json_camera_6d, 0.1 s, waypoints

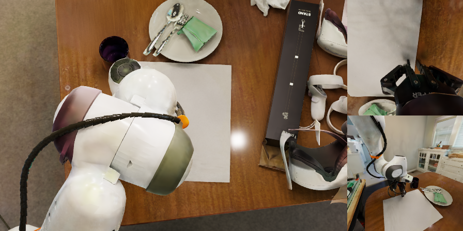R -107 8 1444, 0 31 95, -100 -4 1, 28. Camera 1390, 0 -31 -95
{"arm": {"position": [-0.107, 0.008, 1.444], "rotation": [-0.039, 0.951, -0.307, -0.999, -0.036, 0.014], "gripper": 0.028}}

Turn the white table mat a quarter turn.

{"arm": {"position": [-0.108, 0.009, 1.445], "rotation": [-0.047, 0.949, -0.311, -0.999, -0.045, 0.014], "gripper": 0.000}}
